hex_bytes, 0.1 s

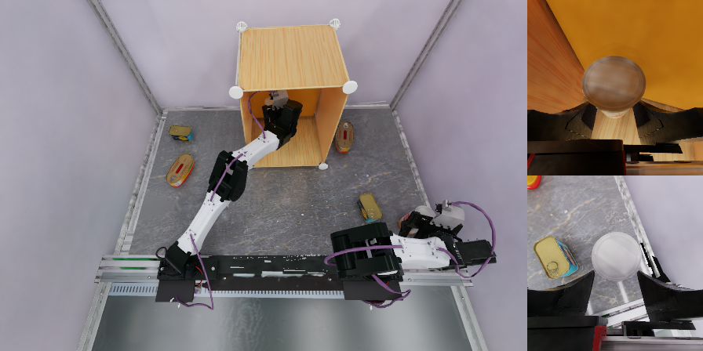R 489 782 231, 27 54 80, 95 0 -32, 83. L 14 748 719, -31 25 92, 95 -1 32, 64. Camera 857, -3 87 49, 100 3 0

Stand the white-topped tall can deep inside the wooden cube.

8047EB84A80C7FD7FC01280E7F28048048037F0B9D
